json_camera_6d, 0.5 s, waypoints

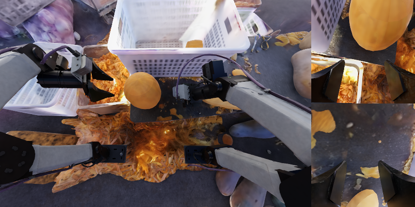R 163 -31 540, -50 11 86, -6 -99 9, 57. L -190 -73 428, 90 -5 43, 22 92 -34, 75. Camera 564, 0 -32 -95
{"right": {"position": [0.163, -0.031, 0.540], "rotation": [-0.866, 0.013, -0.500, -0.065, -0.994, 0.085], "gripper": 0.057}, "left": {"position": [-0.190, -0.073, 0.428], "rotation": [0.380, -0.396, -0.836, 0.217, 0.917, -0.336], "gripper": 0.075}}

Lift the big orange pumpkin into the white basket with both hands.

{"right": {"position": [0.220, -0.026, 0.551], "rotation": [-0.977, 0.203, -0.069, -0.209, -0.974, 0.089], "gripper": 0.056}, "left": {"position": [-0.190, -0.074, 0.428], "rotation": [0.380, -0.395, -0.837, 0.217, 0.917, -0.334], "gripper": 0.074}}
